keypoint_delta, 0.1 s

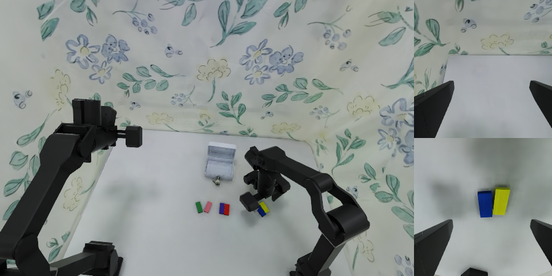R 234 747 289, 13 96 -23, 88 0 47, 86. L -272 510 436, 6 66 75, 100 -1 -7, 86. Camera 803, 2 78 63, 100 -2 0

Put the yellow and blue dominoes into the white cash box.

R502512500533499516468499482 L500500500
